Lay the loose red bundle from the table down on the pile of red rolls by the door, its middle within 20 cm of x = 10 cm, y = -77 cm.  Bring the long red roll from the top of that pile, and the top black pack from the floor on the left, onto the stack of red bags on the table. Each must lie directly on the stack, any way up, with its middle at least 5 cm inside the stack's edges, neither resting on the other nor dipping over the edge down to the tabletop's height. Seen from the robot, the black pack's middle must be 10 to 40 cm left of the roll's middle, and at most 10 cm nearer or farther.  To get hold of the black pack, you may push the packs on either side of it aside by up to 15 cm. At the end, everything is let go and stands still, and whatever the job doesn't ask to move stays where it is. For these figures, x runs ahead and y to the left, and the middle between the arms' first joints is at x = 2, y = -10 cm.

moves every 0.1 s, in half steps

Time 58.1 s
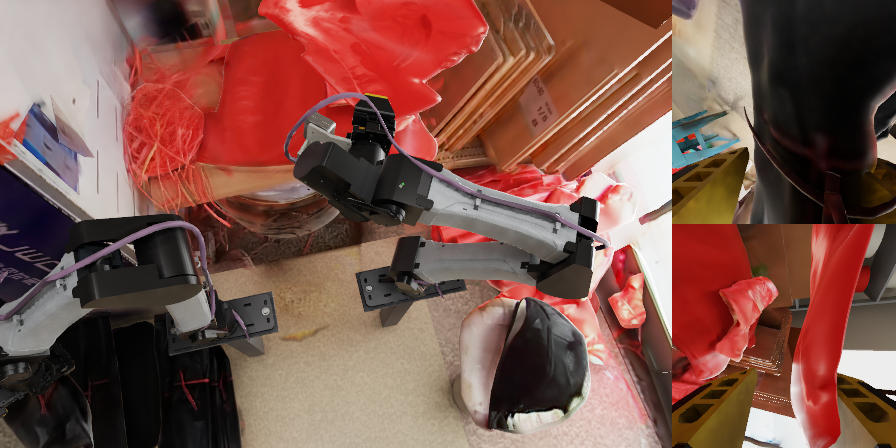C568 R512652359514521597513403519055 L365705258458588479560544567079

R618512488518540483490 L518400501493470523490
R614518488514540482490 L520400502493470525490
R609520486512542480490 L520400502493470525490
R603524483510542480490 L520398500495470527490
R595526482508540479490 L520398500494470529490
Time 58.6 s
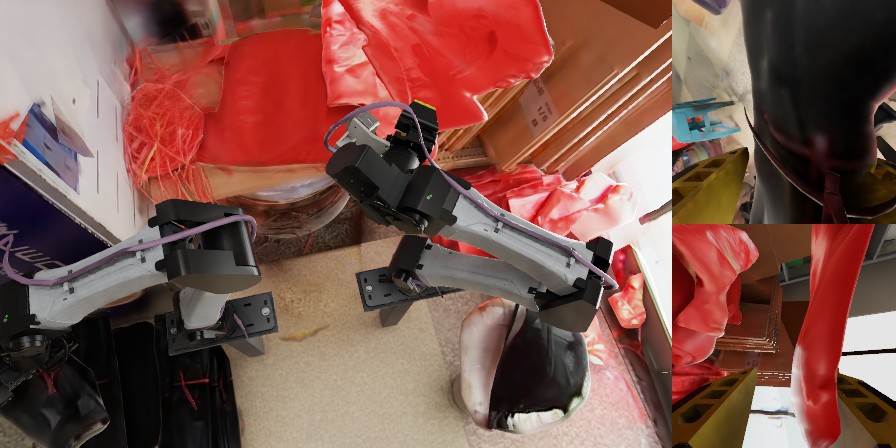C568 R530654358535514593521402507055 L372689263451583475544549575079

R589528481505540483490 L523396498494470531490
R583528480503540484490 L523396498495470534490
R575526480501540486490 L523396498495470534490
R571528479502538488490 L527396497497472536490
R572530475502540488490 L531396500497472538490
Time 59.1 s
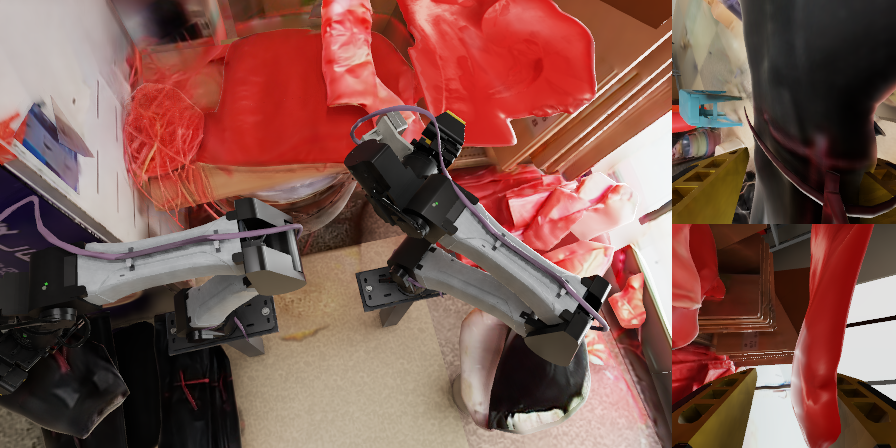C568 R543658356554513583525403498055 L381675268441576472528551581079

R568530473502538490490 L533398498499474538490
R565526472498540487490 L535398499501474539490
R563524467498540487490 L538398495502474541490
R561524467498540489490 L538402495503476539490
R562526463494540487490 L542404494504478542490
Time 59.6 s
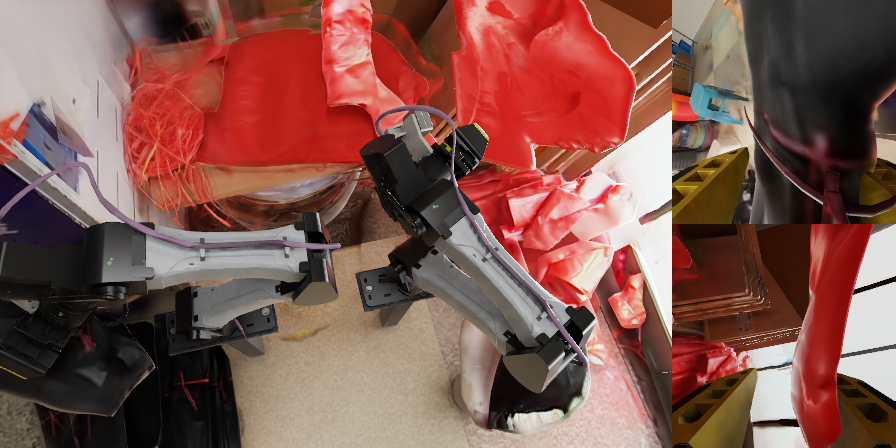C568 R553661353571512570529405487055 L392662273431566472512549586079

R561526461491540484490 L544404494504478542490
R556524462491538484490 L540406492504478542490
R545520468491532486490 L542410492506482542490
R534518472490526488490 L549412489508482542490
R527516475488520488490 L553410490510484545490
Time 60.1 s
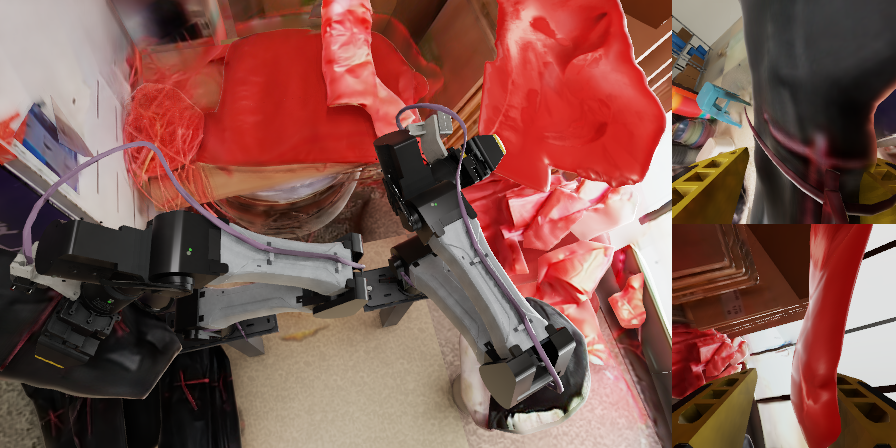C568 R561663349582512556528406480055 L405651276421556473499543590079

R527518477486520487490 L554412496512490545490
R527518475484520487490 L547418497512494543490
R525520476484520489490 L541428490511492539490
R518520479482514488490 L525438487508492534490
R518520481482514488490 L517442487506494530490
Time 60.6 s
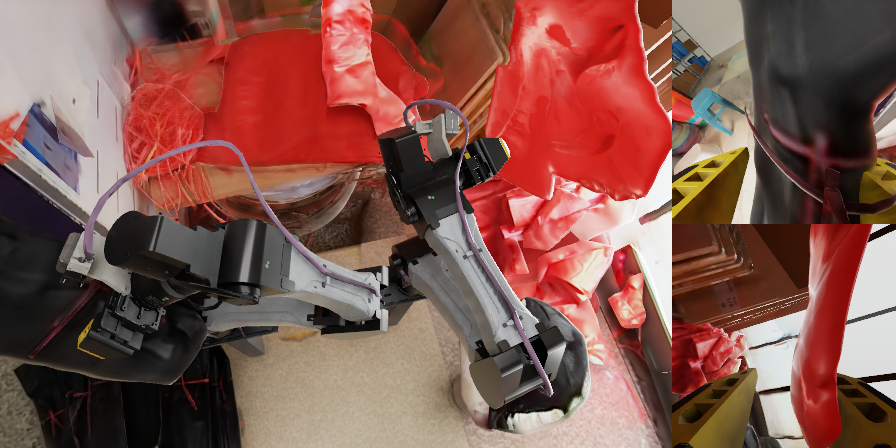C568 R563664348586513549527406478055 L417645279413546482498533594079

R518516479484512489490 L511442486504494529490
R519516477484512489490 L509440485504492529490
R516518481483512491490 L505438485504492531490
R514520480482510490490 L501438486504494529490
R514520482482510490490 L498438487503494529490
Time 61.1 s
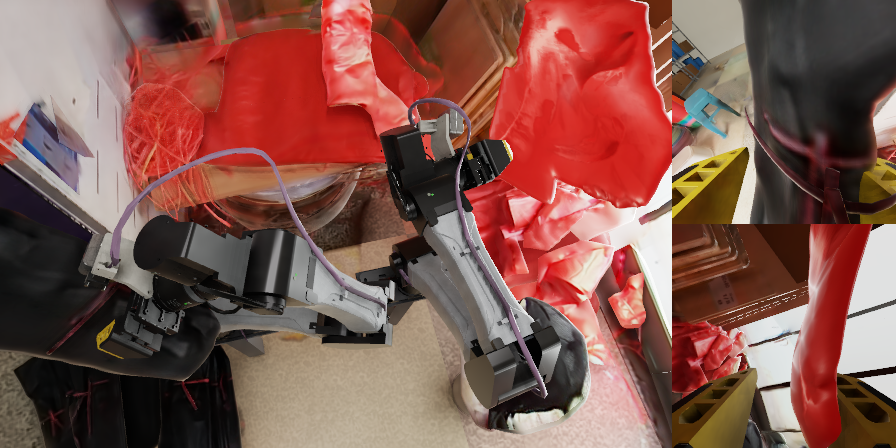C568 R565665347588513546527407475055 L423645280411543486499528596079

R514518480482510490490 L496438487503494529490
R516516481482510490490 L496438487503494529490
R514516480480508490490 L494440489503494529490
R512516482480506488490 L488440489501494527490
R509516483480504488490 L484442489499492524490
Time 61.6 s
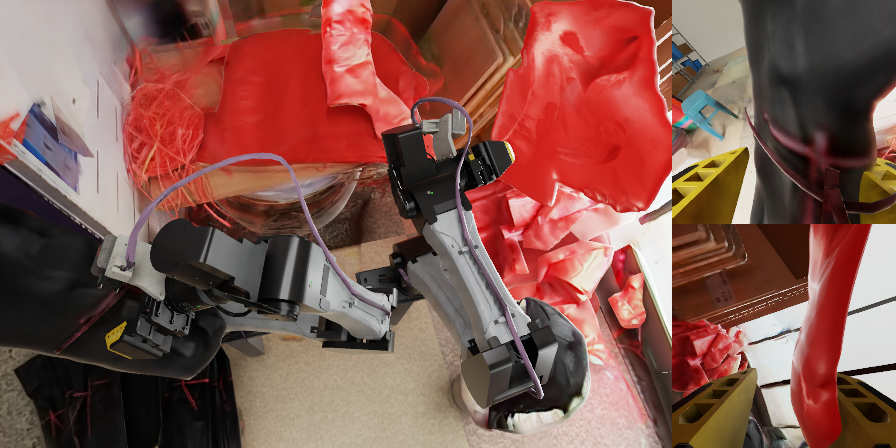C568 R565665347589513544527407474054 L425644280409540488499526597079

R509516483480504488490 L480442488499492524490
R509516483480506488490 L480442486499492524490
R509514485482506490490 L478440486499490524490
R507508487485504491490 L478440486499490524490
R506504491491504494490 L478442488499492524490
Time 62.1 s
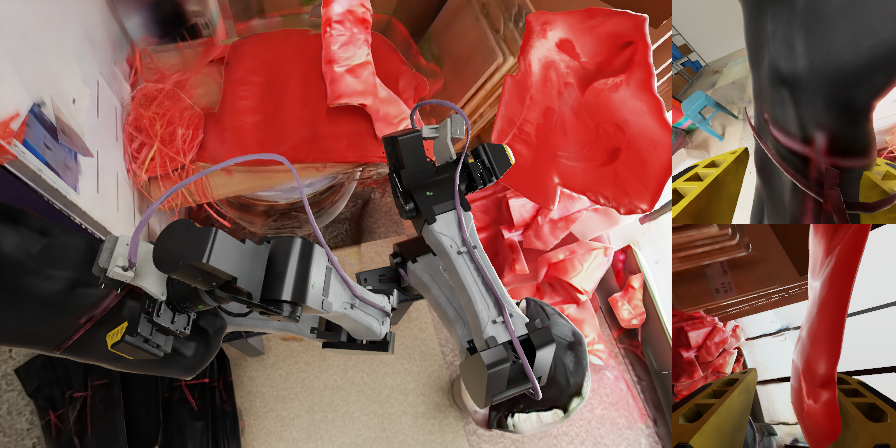C568 R566667345590514542524405481054 L426643280409539489499526597079

R503500493497502495490 L478448490498492522490
R503496496 L477452493500494518490
R500496498 L478460496501496516490
R500494498 L482468499500498512490
R500494500 L487478502500500510490
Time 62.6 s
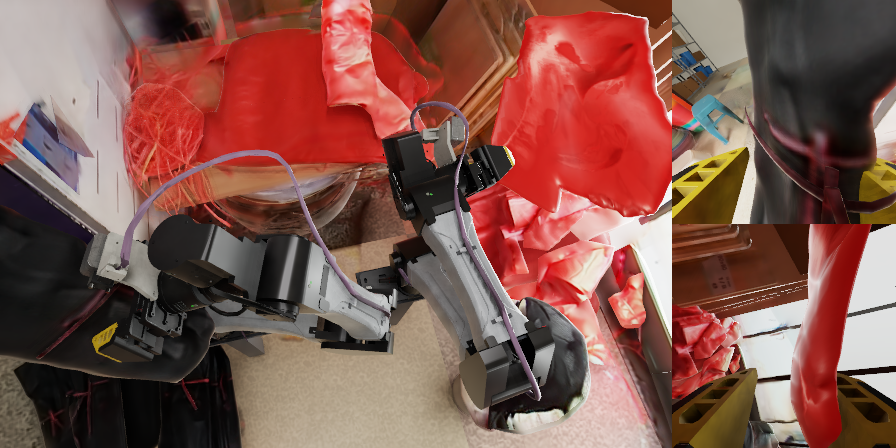C568 R567668345590513541521404483054 L423638278407533485493526596079

R500496500 L493488503501502506490
L498494502
hold
L500504502
L502504500
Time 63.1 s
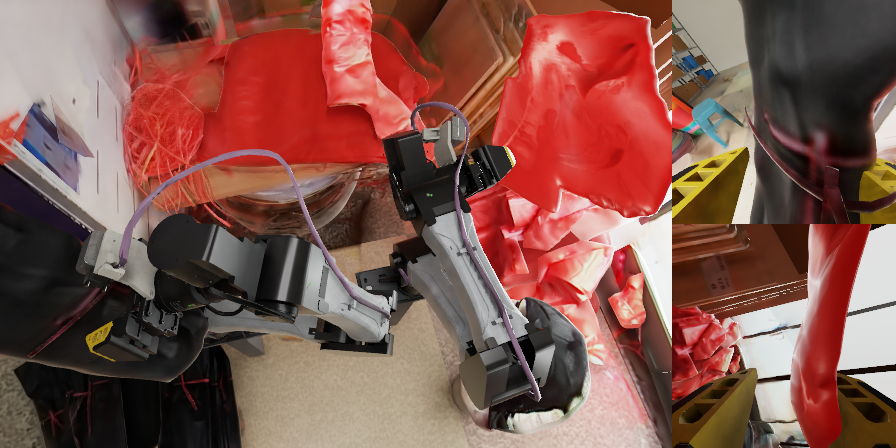C568 R567667344590513541521404482054 L423636278406530486493526596079

L502504500
L502504500
L502504500
L502504500
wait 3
R507504497500506502490 L526498505505512507490
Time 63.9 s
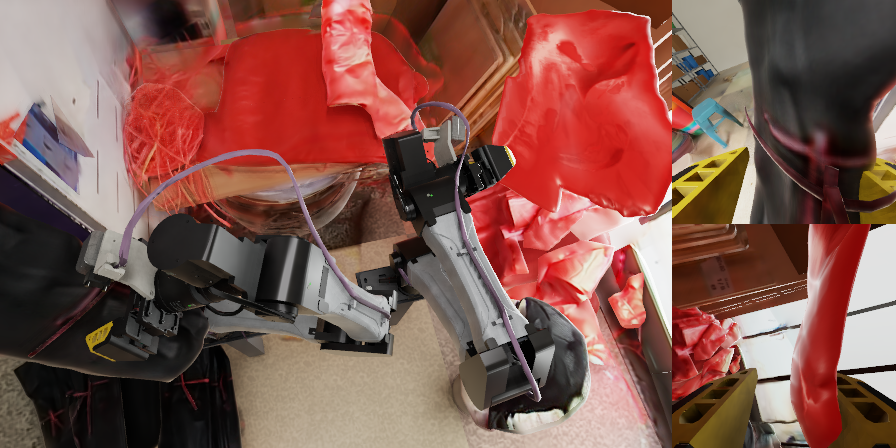C568 R567667344590513541522404482054 L423636278406530486494526596079

R511510494501512504490 L551492512511522514490
R518514493501518506490 L569486513515534519490
R517516495500518508490 L579484513516540521490
R518516493504518509490 L571488514513544517490
R517516495506516511490 L562498516510546512490
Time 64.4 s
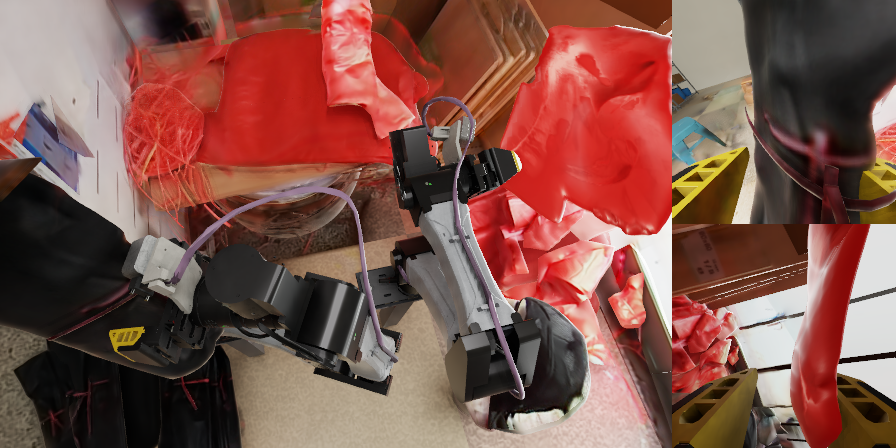C568 R571669342595513529520404480054 L434631280402517509513520597079

R517518497508514514490 L554504517506546509490
R516522499507514516490 L554506517506548509490
R514524503507514516490 L551504512506550509490
R513528505507514516490 L549500511504552509490
R515526505509514516490 L541500510503552507490
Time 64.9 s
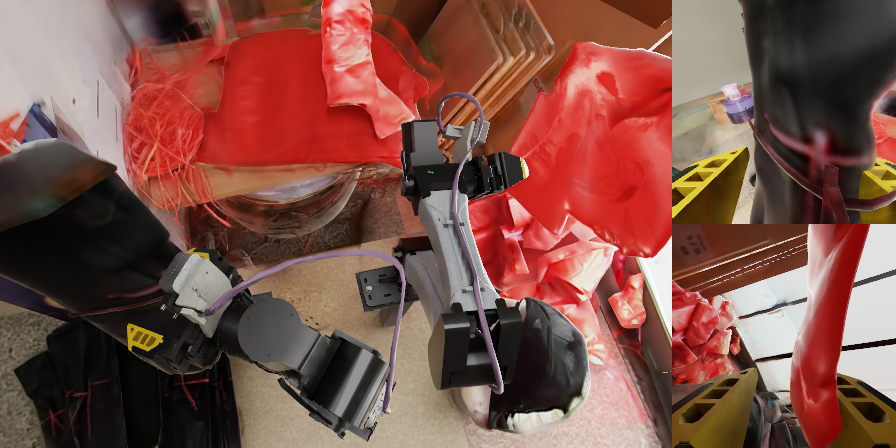C568 R574672341597517517521405477054 L442628281408508539540517590079

R518524503511514514490 L535500511503552505490
R518522503513514515490 L522498514500552500490
R517526505511514514490 L512496521497552495490
R527542509507518518490 L503494529491550492490
R537552511506524522490 L492492539486548487490
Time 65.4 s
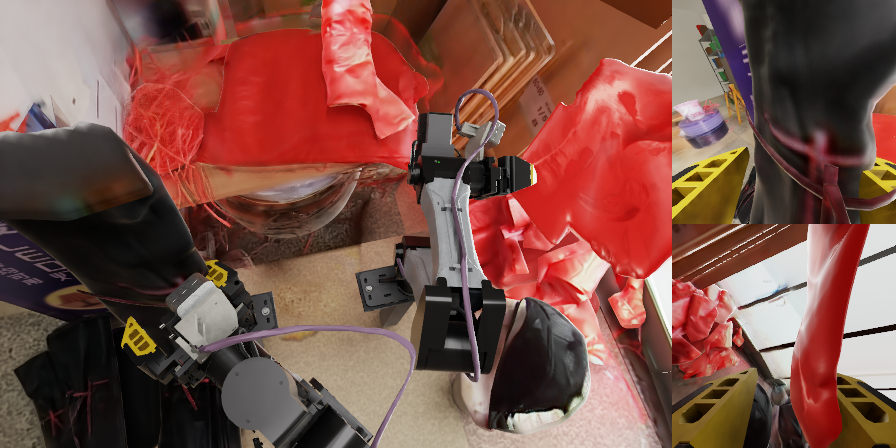C568 R579675340598521506522407471054 L446626281424505565564516575079

R548566515506524524490 L480492551481548484490
R551576522505522525490 L477494557479548482490
R536558523508512520490 L485500544482534486490
R535556527509508518490 L488500542484532489490
R542560526507508518490 L488500540484532489490
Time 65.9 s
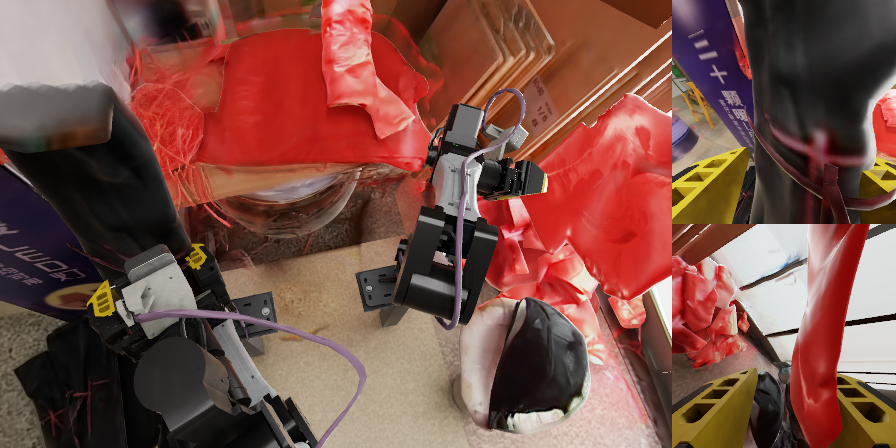C568 R588686340594531487526408469054 L441624289443518580582515555079

R541558522503508517490 L491498537486530489490
R547562521503506517490 L484500550482528486490
R552560524507506516490 L478502559479526484490
R549554522508504512490 L481504553481522484490
R552556524508502512490 L482504564479522482490
